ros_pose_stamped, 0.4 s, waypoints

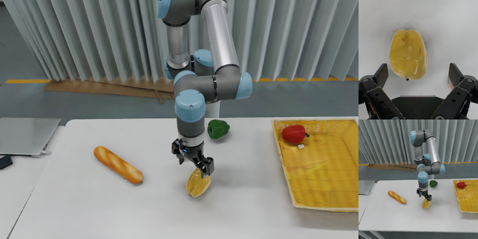R 575 301 105, 0 0 -100, -6 -100 1, 88. Camera 969 579 824, -55 -45 -70, -58 81 -6
pose: {position: {x: 0.5746, y: 0.3007, z: 0.1053}, orientation: {x: 1.000, y: -0.031, z: -0.001, w: 0.003}}
gripper: {position: 0.0884}

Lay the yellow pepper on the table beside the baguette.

pose: {position: {x: 0.5694, y: 0.3183, z: 0.0320}, orientation: {x: 1.000, y: -0.018, z: -0.001, w: 0.003}}
gripper: {position: 0.0878}
